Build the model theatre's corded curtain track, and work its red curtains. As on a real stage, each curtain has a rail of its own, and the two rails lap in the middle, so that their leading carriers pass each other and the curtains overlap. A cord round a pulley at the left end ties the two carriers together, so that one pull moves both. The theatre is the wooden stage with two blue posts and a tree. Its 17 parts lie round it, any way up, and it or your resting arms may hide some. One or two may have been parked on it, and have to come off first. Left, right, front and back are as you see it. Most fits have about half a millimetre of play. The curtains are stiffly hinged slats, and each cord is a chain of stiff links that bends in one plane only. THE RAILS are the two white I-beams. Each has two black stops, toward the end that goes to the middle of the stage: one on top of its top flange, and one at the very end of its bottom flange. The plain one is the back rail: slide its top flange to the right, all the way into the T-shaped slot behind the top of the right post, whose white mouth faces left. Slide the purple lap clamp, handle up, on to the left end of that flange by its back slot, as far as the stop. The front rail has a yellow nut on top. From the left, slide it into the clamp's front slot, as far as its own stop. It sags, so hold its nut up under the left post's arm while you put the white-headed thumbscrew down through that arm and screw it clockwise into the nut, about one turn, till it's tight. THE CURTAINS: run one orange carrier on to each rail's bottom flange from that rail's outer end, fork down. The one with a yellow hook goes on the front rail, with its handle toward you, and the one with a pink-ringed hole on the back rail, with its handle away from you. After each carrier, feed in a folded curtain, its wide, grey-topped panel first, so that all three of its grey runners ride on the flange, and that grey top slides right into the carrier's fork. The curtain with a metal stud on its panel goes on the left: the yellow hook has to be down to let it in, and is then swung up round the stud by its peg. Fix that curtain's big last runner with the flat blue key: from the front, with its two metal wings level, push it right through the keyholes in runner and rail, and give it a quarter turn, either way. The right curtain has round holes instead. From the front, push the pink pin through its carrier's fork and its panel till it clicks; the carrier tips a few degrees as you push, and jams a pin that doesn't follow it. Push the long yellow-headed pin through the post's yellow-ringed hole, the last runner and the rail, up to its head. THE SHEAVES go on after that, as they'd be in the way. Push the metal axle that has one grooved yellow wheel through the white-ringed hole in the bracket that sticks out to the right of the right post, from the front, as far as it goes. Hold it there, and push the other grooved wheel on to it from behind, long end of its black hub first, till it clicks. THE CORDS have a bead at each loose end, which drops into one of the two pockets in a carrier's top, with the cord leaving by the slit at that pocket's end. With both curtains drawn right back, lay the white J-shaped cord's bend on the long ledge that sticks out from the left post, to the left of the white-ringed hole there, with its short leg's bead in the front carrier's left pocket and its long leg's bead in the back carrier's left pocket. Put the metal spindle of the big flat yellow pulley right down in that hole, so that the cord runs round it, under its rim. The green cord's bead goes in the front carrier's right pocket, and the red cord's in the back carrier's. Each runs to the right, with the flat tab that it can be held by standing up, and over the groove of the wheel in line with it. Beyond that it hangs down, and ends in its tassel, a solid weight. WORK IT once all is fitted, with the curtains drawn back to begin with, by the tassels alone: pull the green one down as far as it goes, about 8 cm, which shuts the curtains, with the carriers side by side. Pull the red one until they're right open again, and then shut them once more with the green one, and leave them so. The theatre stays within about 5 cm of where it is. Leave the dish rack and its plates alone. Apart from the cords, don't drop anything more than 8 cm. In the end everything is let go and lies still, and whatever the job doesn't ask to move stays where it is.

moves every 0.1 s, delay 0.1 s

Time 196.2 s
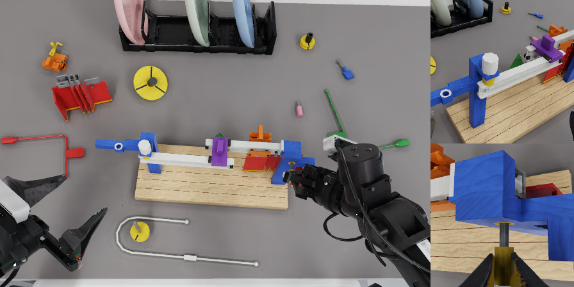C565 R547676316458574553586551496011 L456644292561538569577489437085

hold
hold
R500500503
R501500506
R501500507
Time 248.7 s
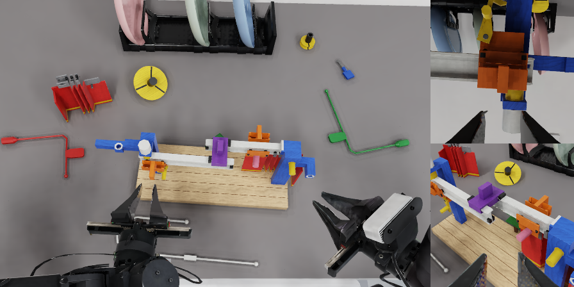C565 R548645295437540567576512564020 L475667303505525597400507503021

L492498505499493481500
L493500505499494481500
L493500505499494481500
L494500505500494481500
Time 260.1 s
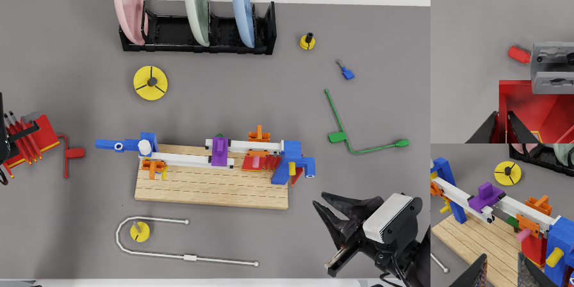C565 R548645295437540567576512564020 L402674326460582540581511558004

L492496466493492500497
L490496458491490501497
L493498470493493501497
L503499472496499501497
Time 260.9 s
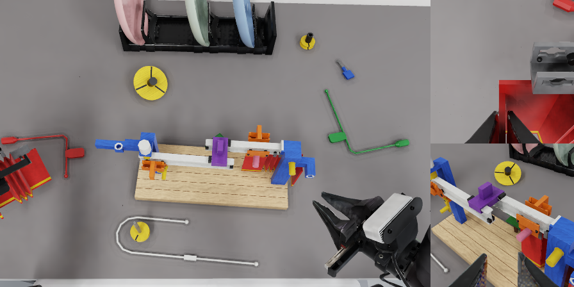C565 R548645295437540567576512564020 L403672306458585531578517560004

L527508505508516502497
L528507510510517501497
L529507510510517501497
L531506510510517500497
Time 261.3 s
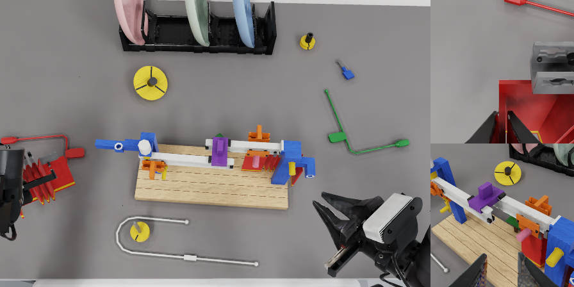C565 R548645295437540567576512564020 L414675307465581548589512545004

L531506508510518499497
L531506506510518499497
L533506504510518499497
L534506503510518498497
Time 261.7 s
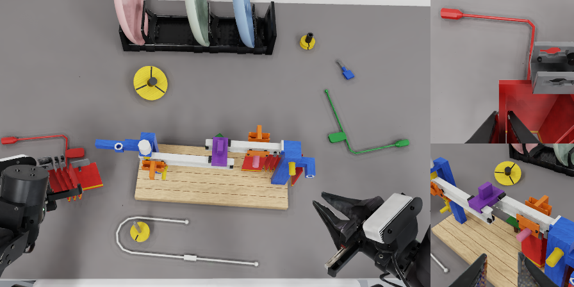C565 R548645295437540567576512564020 L426678309480574564597506523004

L530505502510516498497
L527504501509514497497
L524503501508512497497
L523503501507512498497
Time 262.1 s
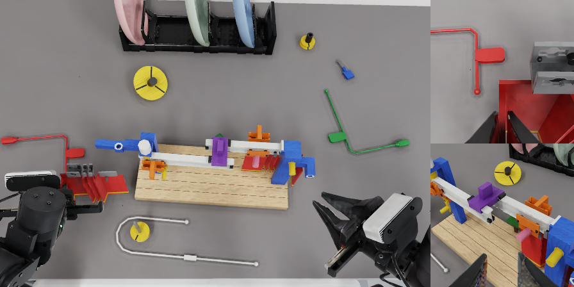C565 R548645295437540567576512564020 L437681308496567574600501503004

L519504507506509498497
L515504513504507498497
L510502511503504499497
L506501511502502500497
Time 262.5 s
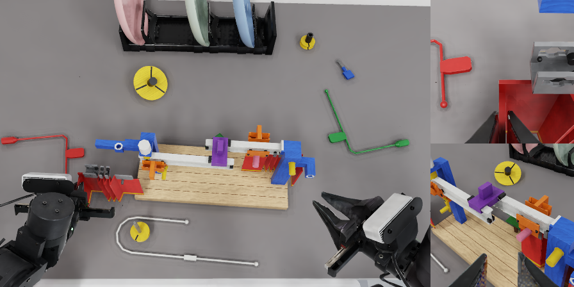C565 R548645295437540567576512564020 L443683310506563578600499493004

L503502511
L503503511
L502501507
L502501506
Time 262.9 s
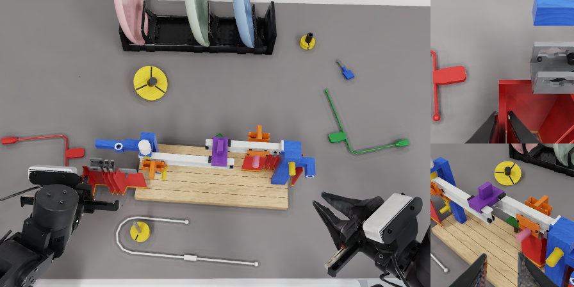C565 R548645295437540567576512564020 L444684314506562578600500492004

L501502507
L502502508
L502502508
L502501508
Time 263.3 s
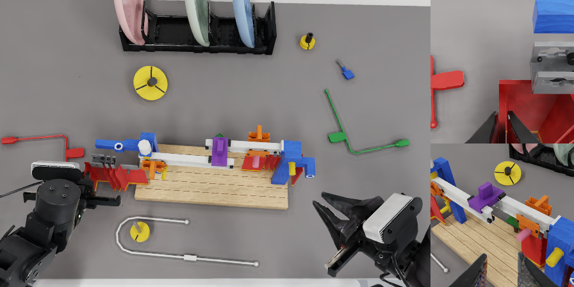C565 R548645295437540567576512564020 L445685316506562578600500492004

L501500505
L501499502
hold
hold
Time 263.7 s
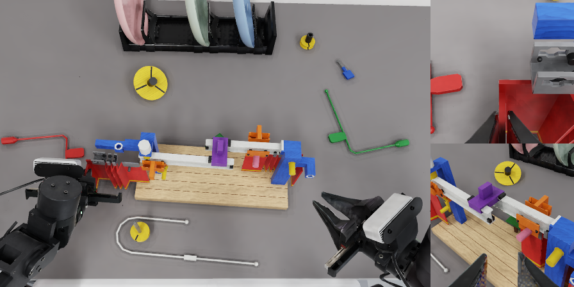C565 R548645295437540567576512564020 L445686318507562578600499492004

hold
L502499502
L504499502502500500497
L505499502
L504498502
L503499501
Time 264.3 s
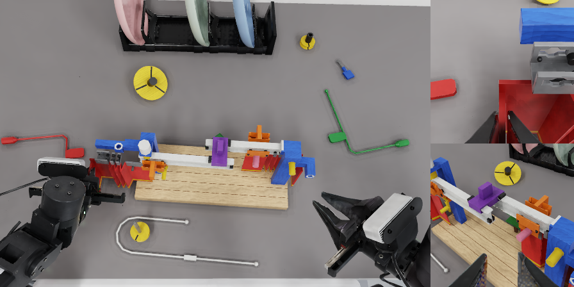C565 R548645295437540567576512564020 L447685318508561579600500490004

L504498501
L502498502
L500498502
L499498501
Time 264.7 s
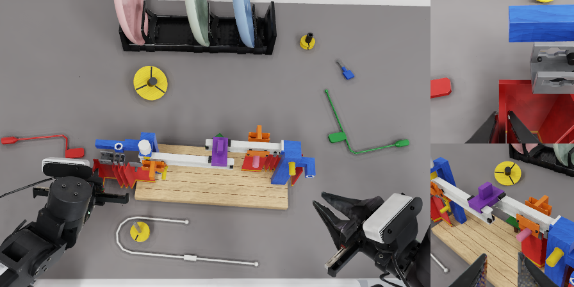C565 R548645295437540567576512564020 L448686318507561579600500490004

L499498501
L499498501
L499498501
L499498501
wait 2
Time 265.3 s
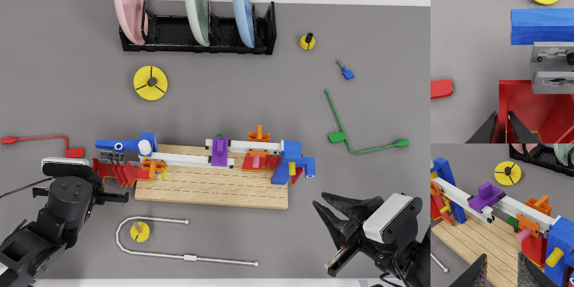C565 R548645295437540567576512564020 L448685318507561579600500491004

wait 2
L501499500
L502499500501498500497
L504499500
L505500500
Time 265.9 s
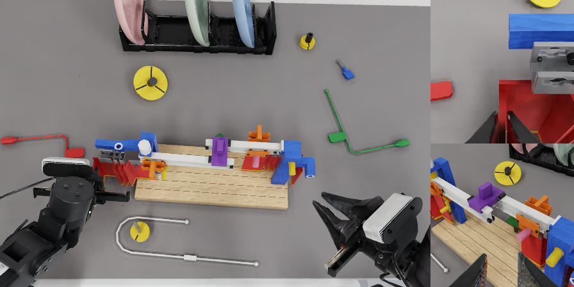C565 R548645295437540567576512564020 L449685318506560580600500492004

L506500500
L506501499
L506501499
L506500500
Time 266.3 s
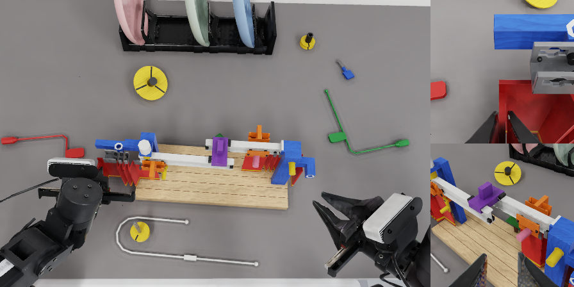C565 R548645295437540567576512564020 L451685318505560580600501493004

L506500500
L507500500
L507501499499500500497
L507501499
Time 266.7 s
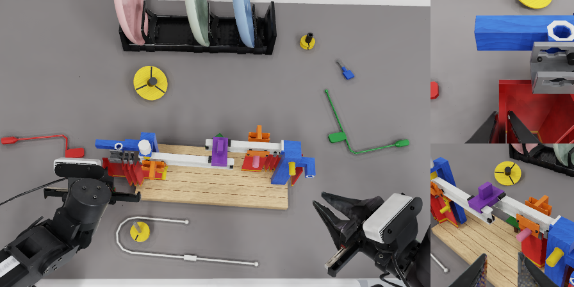C565 R548645295437540567576512564020 L454684318505560580600500493004

L503501499
L500502499
L499502499
L499502499
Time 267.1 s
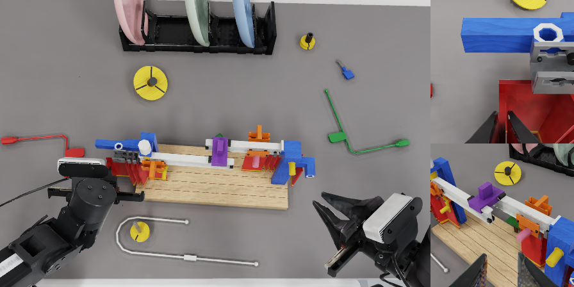C565 R548645295437540567576512564020 L455684318506560580600500493004

L499502499
L499502499
L499501499
hold
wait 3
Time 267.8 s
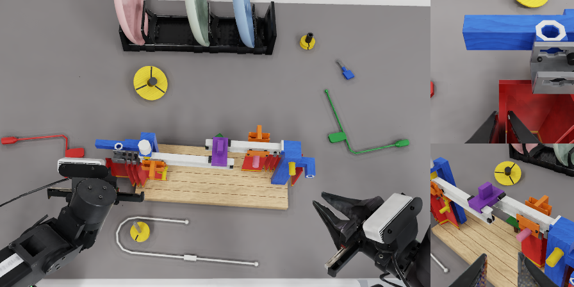C565 R548645295437540567576512564020 L455684318505560580600500493004

L501501500500501499497
L503501499
L505501499
L505502499
L505501500
L505500500
L505499501
